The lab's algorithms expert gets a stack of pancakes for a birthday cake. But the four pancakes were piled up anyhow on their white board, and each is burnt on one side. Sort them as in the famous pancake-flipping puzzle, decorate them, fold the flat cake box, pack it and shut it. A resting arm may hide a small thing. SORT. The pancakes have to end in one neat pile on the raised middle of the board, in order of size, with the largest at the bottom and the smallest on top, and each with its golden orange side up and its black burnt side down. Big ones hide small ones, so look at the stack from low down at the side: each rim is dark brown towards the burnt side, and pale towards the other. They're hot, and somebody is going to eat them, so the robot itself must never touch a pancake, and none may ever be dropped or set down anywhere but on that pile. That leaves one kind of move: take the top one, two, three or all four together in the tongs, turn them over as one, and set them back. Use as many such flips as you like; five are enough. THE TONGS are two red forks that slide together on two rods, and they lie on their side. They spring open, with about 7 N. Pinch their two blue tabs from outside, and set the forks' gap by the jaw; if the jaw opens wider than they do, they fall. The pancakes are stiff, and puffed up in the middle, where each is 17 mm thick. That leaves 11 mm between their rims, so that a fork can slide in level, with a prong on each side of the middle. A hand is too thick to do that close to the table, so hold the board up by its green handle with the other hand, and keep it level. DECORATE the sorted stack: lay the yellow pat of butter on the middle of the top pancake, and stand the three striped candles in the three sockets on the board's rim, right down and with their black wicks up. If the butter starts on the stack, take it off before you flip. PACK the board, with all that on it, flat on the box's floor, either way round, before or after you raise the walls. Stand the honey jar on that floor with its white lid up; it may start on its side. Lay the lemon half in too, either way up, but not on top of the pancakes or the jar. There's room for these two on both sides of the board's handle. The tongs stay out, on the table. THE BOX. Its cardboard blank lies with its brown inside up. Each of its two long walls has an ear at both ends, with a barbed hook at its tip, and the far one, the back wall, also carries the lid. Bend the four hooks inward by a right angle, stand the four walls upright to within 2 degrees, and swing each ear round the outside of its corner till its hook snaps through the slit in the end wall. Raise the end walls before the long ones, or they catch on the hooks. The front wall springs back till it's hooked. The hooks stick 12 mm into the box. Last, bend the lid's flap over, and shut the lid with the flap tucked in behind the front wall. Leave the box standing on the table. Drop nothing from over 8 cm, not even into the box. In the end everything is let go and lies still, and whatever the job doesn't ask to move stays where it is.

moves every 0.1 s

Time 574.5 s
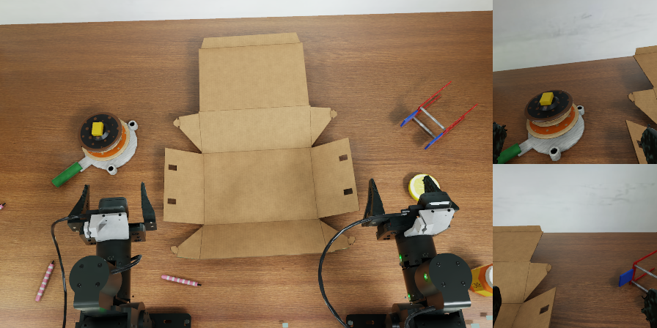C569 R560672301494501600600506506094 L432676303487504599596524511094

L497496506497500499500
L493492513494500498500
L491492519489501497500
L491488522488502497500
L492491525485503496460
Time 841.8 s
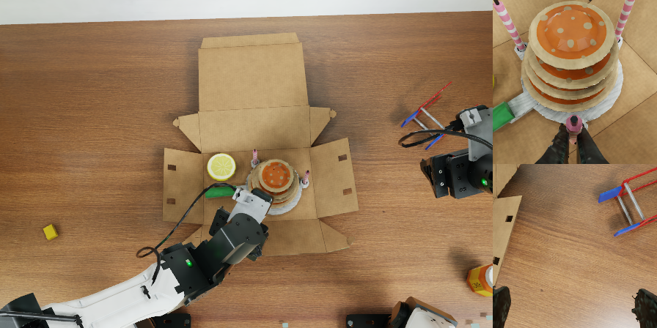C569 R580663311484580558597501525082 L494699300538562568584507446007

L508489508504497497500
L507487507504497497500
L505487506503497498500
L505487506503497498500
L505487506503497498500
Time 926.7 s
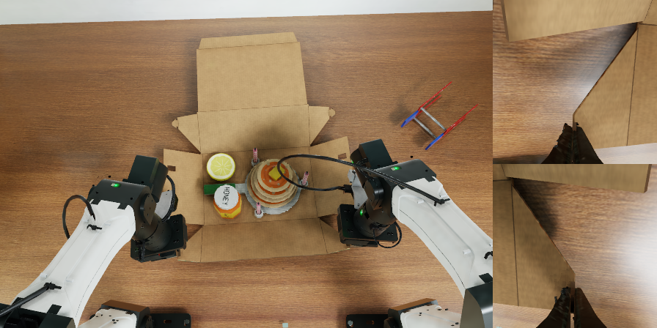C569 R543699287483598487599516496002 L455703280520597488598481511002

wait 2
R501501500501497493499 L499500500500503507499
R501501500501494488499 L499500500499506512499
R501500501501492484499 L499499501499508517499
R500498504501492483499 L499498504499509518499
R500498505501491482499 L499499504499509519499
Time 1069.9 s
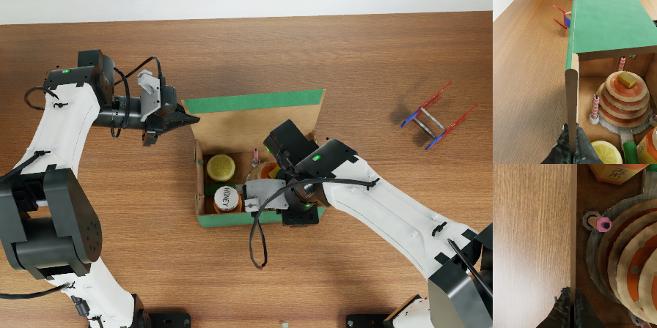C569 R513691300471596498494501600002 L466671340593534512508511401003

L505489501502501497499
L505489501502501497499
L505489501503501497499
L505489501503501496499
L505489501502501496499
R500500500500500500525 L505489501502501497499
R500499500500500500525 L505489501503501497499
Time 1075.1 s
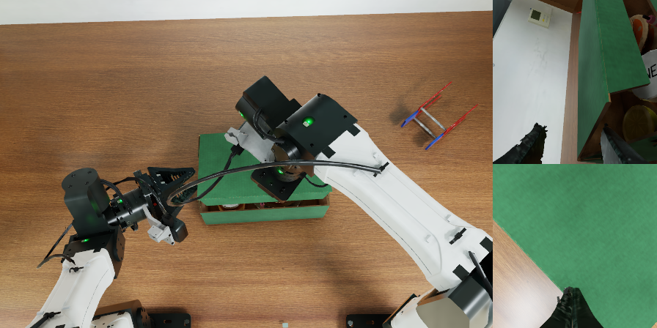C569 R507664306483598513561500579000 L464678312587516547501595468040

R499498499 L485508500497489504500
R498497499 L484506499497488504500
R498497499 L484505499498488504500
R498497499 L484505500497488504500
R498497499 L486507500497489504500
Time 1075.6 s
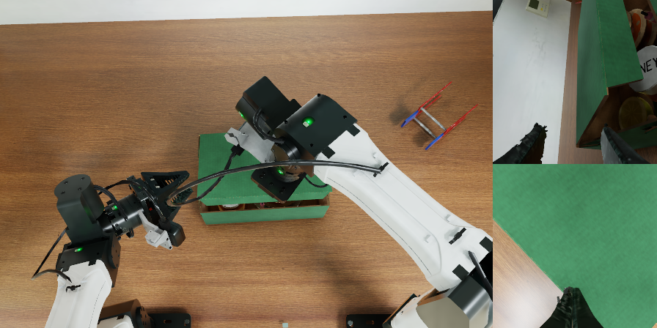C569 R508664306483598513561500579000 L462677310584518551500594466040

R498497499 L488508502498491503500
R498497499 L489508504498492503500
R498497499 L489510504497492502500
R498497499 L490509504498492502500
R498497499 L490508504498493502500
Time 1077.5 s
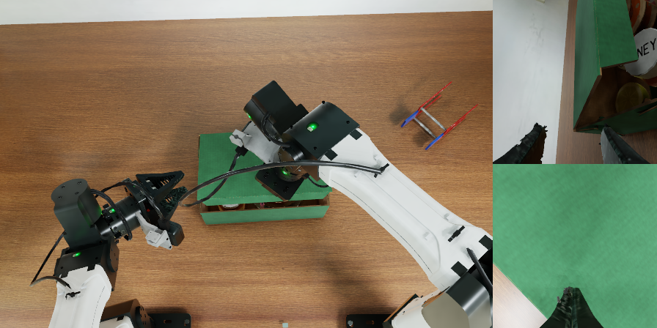C569 R509671309481597517559498581000 L459678311579521557500594465040

R504525500498500500500 L499502500
R501520496500501501500 L499502500
R502521494 L499502500
R503520495 L499502500
R503528494496501498500 L499502500
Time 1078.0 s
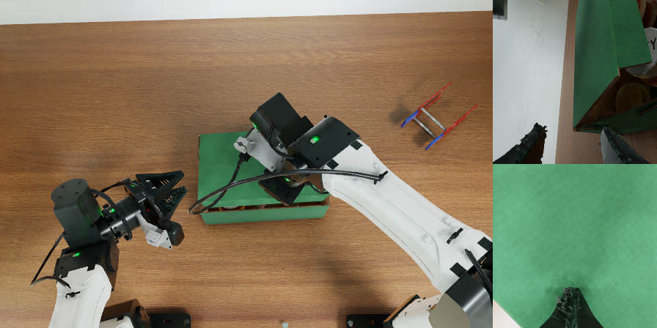C569 R509677309478596520559497581000 L459678311579521557500594465040

R503531494494501496500 L499502500
R503529495494502496500
R503529495494502496500
R504530495494502496500
R504528496494502496500
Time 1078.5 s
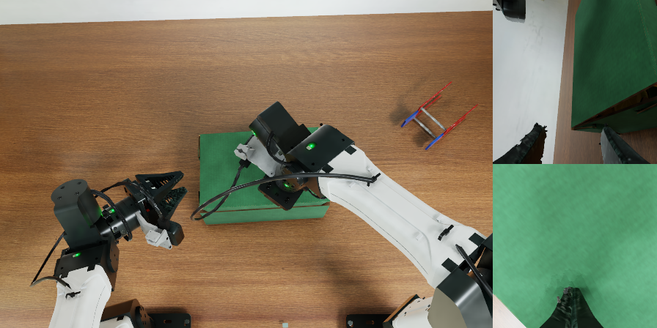C569 R509682309479596519559497581000 L459679311579522557500593464040

R504527496494502496500
R504527497494502496500
R504527497494502496500
R504524497495502496500
R504520497495502497500
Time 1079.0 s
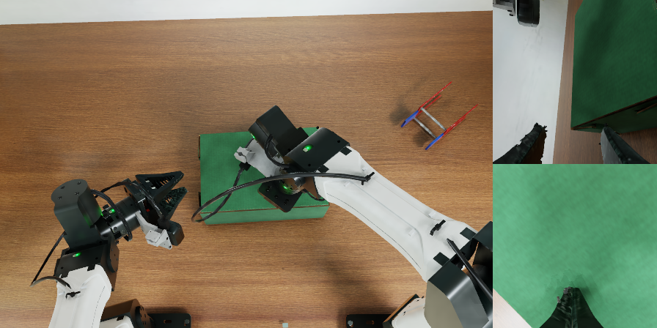C569 R509685309479596518559498581000 L459679311579522557501593464040

R504517497495502497500
R504516497496502497500
R504516497496502497500
R504516497496502497500
R504516497496502497500
R504516497496502497500
R504515497496502497500
R504515497496502497500
R504515497496502497500
R504515497496502497500
R504515496496502497500
R504515496496502497500
R504515497496502497500
R503515496495502497500
R503515496495502497500
R503515496496502497500
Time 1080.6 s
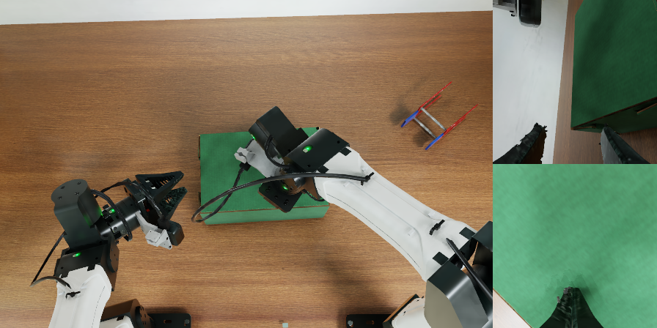C569 R509685309479596518559498581000 L459679311579522557501593464040

R501498500498501499500 L497490501497495499530
R499481502501500501500 L494481503494491498530
R497471504502499502500 L492478504490487496514
R494461507505499504500 L490478506488485495500
R493458508506499505500 L489482505485483493500
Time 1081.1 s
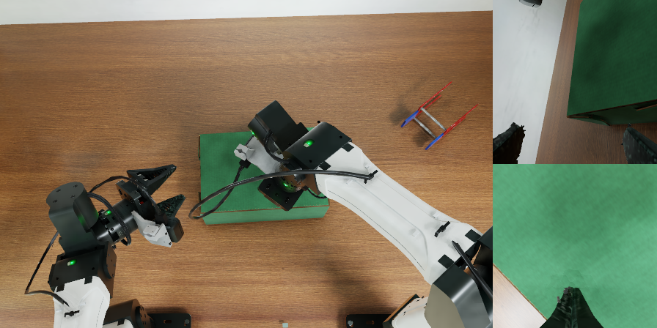C569 R510681308480597517559498581000 L457677309572527563510587451070

R494458507506499505500 L490484505484483493500
R510468506507502507540 L490483505484483493500
R525478506508505509540 L490483504484483493500
R526487502505505508540 L494484504490488495500
R529490503505505508531 L495484504492490496500
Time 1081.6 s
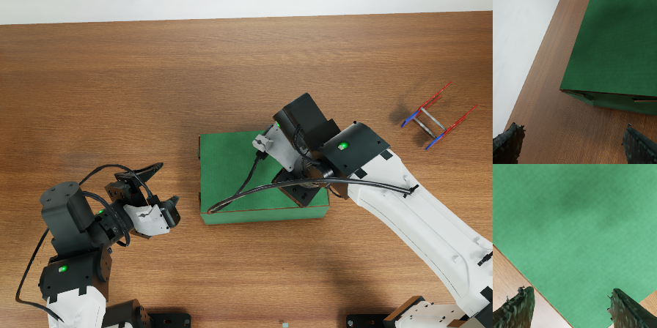C569 R516673309475594525563496578057 L453675309561538570528572436070

R531491503506505509520 L496486503492491496500
R539489503507506510506 L496484502491490496500
R526488502506504509500 L498484502495493497500
R525489502506503509500 L498484503495493497500
R529490502507504510500 L498485502493492496500
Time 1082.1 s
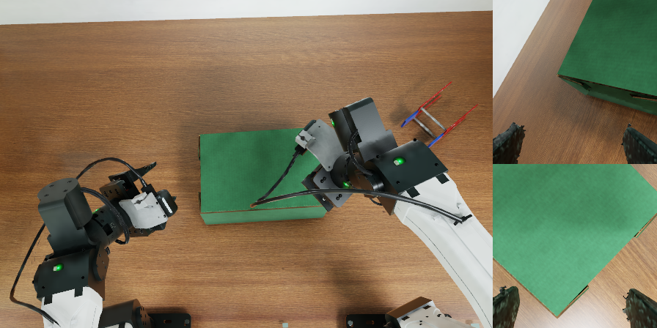C569 R531672310470589535571496570070 L451675308555544571540561431070

R537488503508505510500 L497484501492491496500
R524488501507502508500 L498485502495493497500
R523489502507501509500 L497485502494493497500
R527490503507503510500 L497486501492492496500
R533488503508504510500 L497484502492491496500
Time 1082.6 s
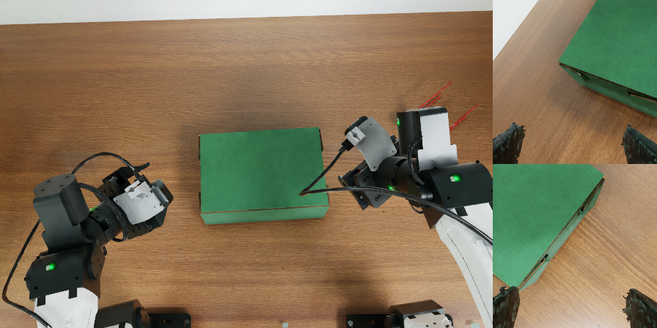C569 R546670311467582547579497561070 L449673307549551571550549429070

R530486502509503511500 L496485502490490495500
R526487502509501510500 L496486502488489495500
R518489502508499509500 L497486502491490496500
R506491501506497506500 L496485502490489495500
R498492500504496505500 L494485501487487494500
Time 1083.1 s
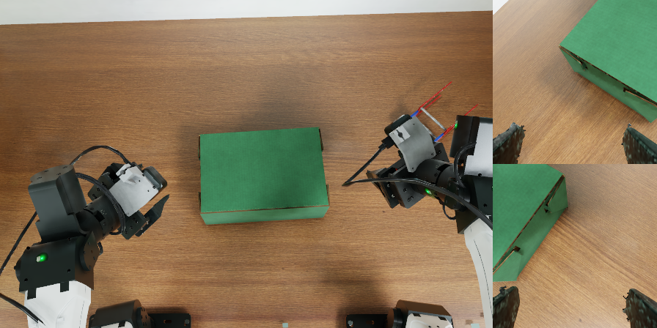C569 R557668311463576554583500556070 L447672306543561567564532430070

R496497500502497503500 L493485502485485493500
R498501501500499502500 L493485503485485493500
R498501501 L492485503485484494500
L491485503486484494500
L493487503492488496500
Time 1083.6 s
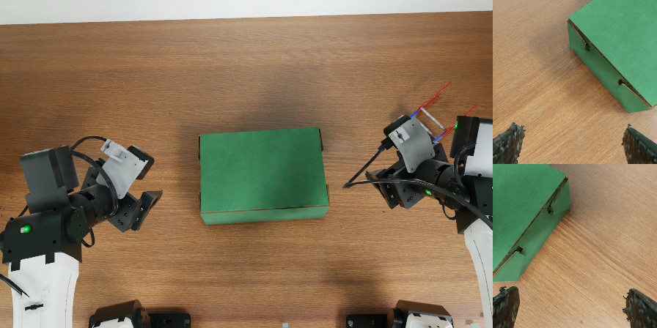C569 R557668311462575554582500557070 L444671306537573557579508439070

L497487503498493498500
L499488502
L501492501501499500500
L502495501500501500500
L503498501
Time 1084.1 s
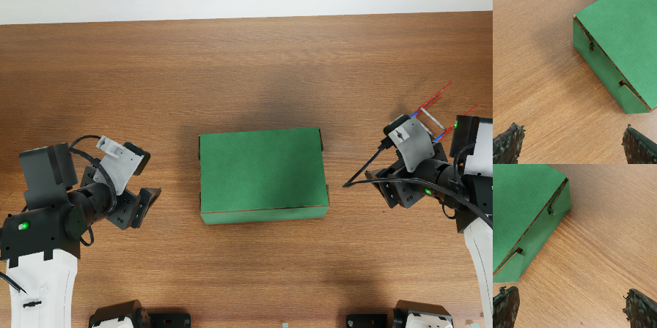C569 R556668311462575554582500557070 L443670306536574557582505443070

L503500500499502500500
L504502499
L504502499
L504501499
L503499500
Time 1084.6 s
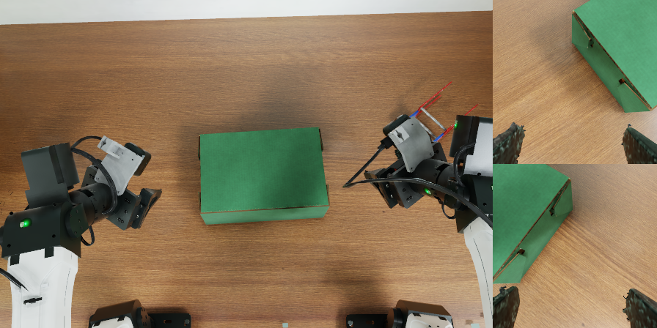C569 R556668311461575554582501558070 L443672305536575555582503442070

L503499500
L503499500
L503499500
L503499500
L503499500
L503499500
L503499500
L502499500
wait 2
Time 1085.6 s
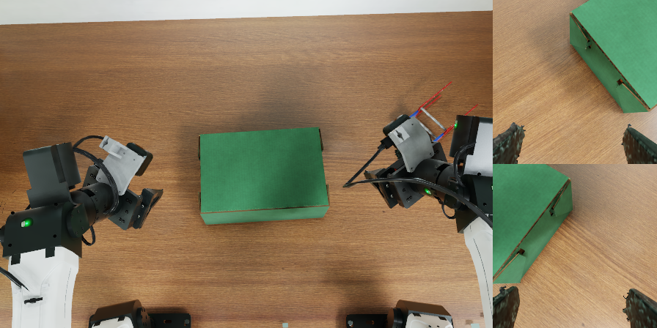C569 R556668311461575554582501558070 L444672306537575555581504442070

hold
hold
hold
hold
hold
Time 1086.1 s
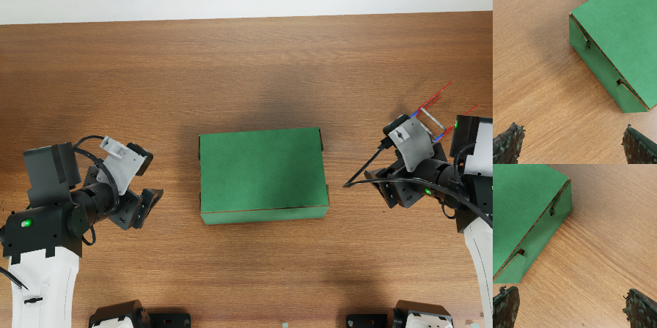C569 R556668311461575554582501558070 L444672306537575555581504441070

hold
hold
hold
hold
hold
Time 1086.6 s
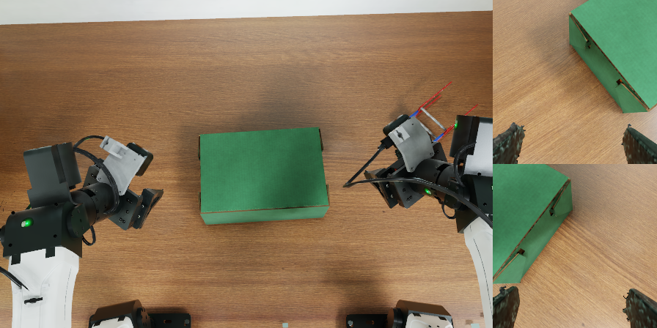C569 R556668311461575554582501558070 L444672306537575555581504441070

done
